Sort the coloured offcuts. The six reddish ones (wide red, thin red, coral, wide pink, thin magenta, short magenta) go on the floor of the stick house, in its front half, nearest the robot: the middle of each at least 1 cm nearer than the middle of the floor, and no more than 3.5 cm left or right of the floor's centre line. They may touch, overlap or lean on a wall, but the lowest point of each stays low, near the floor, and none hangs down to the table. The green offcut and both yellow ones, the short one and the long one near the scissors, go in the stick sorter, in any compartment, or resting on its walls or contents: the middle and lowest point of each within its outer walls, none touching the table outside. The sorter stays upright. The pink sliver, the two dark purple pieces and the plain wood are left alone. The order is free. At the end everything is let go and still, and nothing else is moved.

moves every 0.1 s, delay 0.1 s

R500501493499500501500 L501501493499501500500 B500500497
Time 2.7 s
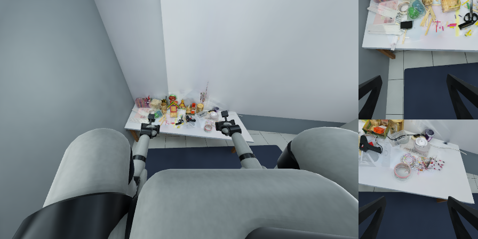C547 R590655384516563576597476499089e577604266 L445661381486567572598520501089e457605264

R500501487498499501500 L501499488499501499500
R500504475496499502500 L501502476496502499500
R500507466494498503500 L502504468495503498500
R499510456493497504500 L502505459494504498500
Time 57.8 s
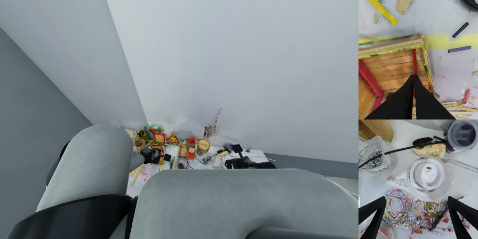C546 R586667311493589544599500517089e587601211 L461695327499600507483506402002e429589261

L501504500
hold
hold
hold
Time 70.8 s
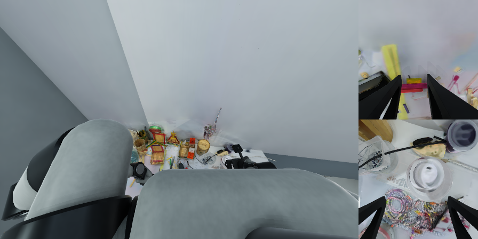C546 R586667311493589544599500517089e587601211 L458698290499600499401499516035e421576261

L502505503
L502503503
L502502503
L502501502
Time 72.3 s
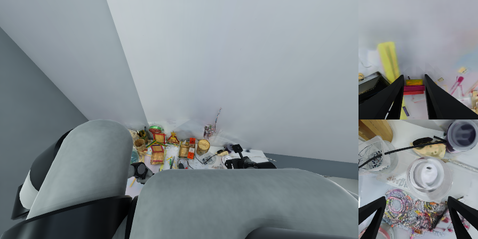C546 R586667311493589544599500517089e587601211 L459700292499600500401499516025e422578261

hold
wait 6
L501497499
L500494499
L504488505
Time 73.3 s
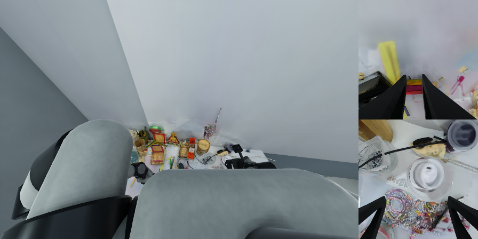C546 R586667311493589544599500517089e587601211 L459700292500600500401500516021e422578262

L506484507
L514478516
L519474521
L526472527
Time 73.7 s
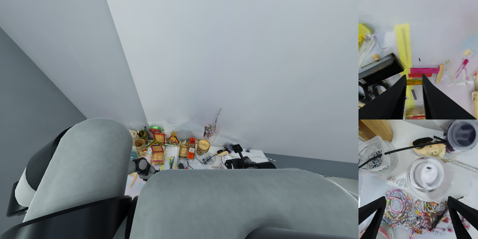C546 R586667311493589544599500517089e587601211 L464693296500600500401500516021e422576263

L532473532
L539476537
L541478541501499499500
L542483541
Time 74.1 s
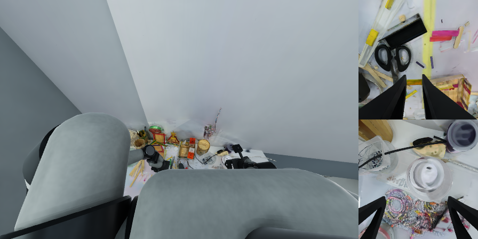C546 R586667311493589544599500517089e587601211 L477683308500600500401500515021e425577270

L539489539
L540494538
L543496539
L542497537
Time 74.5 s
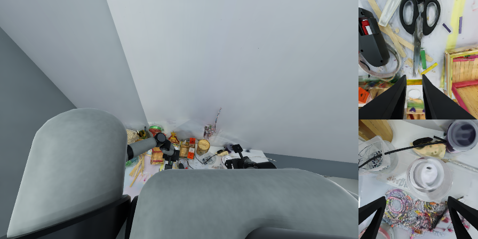C546 R586667311493589544599500517089e587601211 L492680323499600500401499514021e436583279

L541496535
L534499530
L528502527
L520508519
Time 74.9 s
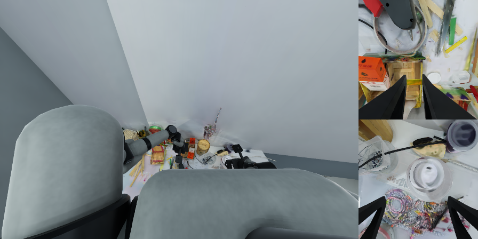C546 R586667311493589544599500517089e587601211 L506681336500600499401500514021e451587288

L516510514
L509515507
L504518504
L502519501
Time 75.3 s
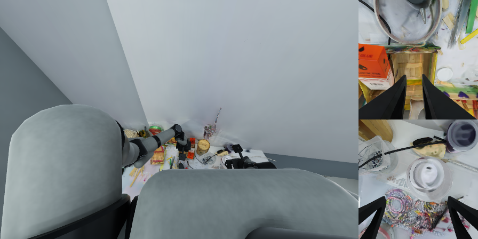C546 R586667311493589544599500517089e587601211 L510686341500600500401500515021e462588292

L502518501
L503515500
L503512501
L503507502
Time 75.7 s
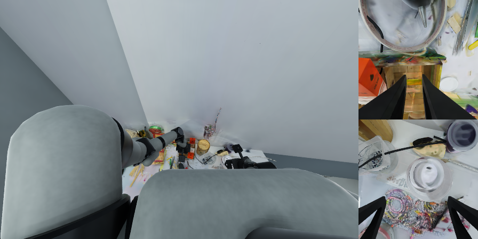C546 R586667311493589544599500517089e587601211 L510693341499600500401499515021e468588293

L501505502
L500502502
L500501502
hold
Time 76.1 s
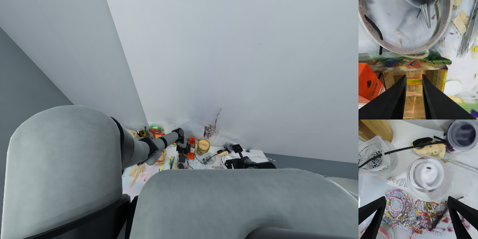C546 R586667311493589544599500517089e587601211 L511695341500600500401500515021e470588294

hold
hold
L500500502
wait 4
L499500500500499500507
L499499500500499500507
L500496500500500500505
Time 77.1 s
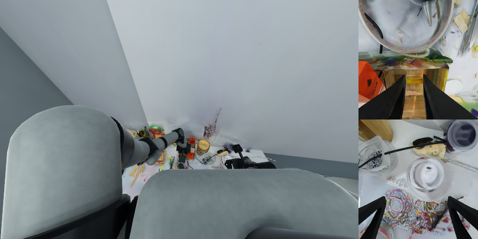C546 R586667311493589544599500517089e587601211 L511695341500600500401500515025e470588294

L499493500
L499487498
L498484497
L496478498
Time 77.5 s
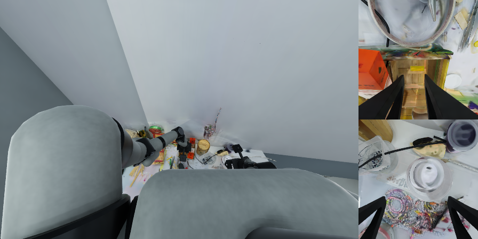C546 R586667311493589544599500517089e587601211 L512691342501600501401501514027e466588293

L495474498
L490476496501500501500
L485481493502499501500
L475489488504498501500
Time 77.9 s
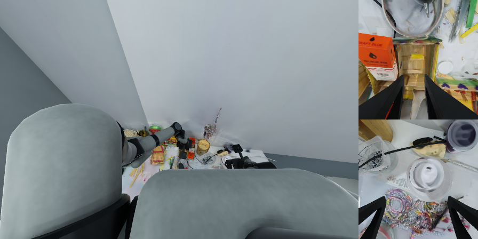C546 R586667311493589544599500517089e587601211 L511680342501600502401501514027e457587291

L468493486506498501500
L460504480507497501500
L455513476507496500500
L458523476506497500500
